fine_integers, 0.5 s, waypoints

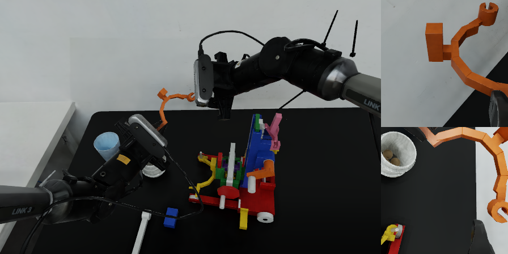R 454 10 280, 48 56 -67, 81 0 58, 40. L 401 113 226, 89 -42 -20, -44 -65 -61, 8. Camera 20 25 635, 68 3 -73, -1 -100 -4
45411,1035,28042,18108,22129,12611,4003,40112,11326,22567,-19679,12266,-18882,753

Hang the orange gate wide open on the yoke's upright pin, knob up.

47550,3576,25706,18089,21997,12859,4050,40192,11289,22696,-19653,12251,-18909,0
